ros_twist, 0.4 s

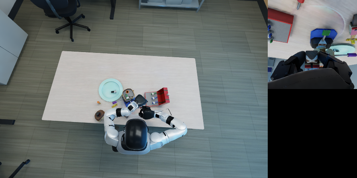R 228 -59 144, 61 38 -69, -53 85 0, 23, tips -9 67 130, -9 96 128, -47 41 57. L 256 -42 174, -6 -5 -100, 56 -83 1, 43, tips 5 58 124, 5 109 130, 45 46 56. Camera 65 16 1132, 32 1 -95, 8 -100 1

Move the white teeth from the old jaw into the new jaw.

right_twist: {linear: {x: -0.001, y: 0.000, z: 0.000}, angular: {x: 0.00, y: 0.01, z: 0.00}}
right_gripper: {position: 0.000}
right_thumb: {thumb_x: 0.000, thumb_y: 0.000, thumb_z: 0.000}
right_index: {index_x: 0.000, index_y: 0.000, index_z: 0.000}
right_middle: {middle_x: 0.000, middle_y: 0.000, middle_z: 0.000}
left_twist: {linear: {x: -0.002, y: 0.000, z: 0.001}, angular: {x: 0.01, y: -0.01, z: 0.00}}
left_gripper: {position: 0.000}
left_thumb: {thumb_x: -0.003, thumb_y: 0.015, thumb_z: -0.002}
left_index: {index_x: -0.004, index_y: -0.015, index_z: -0.003}
left_middle: {middle_x: 0.000, middle_y: 0.000, middle_z: 0.000}
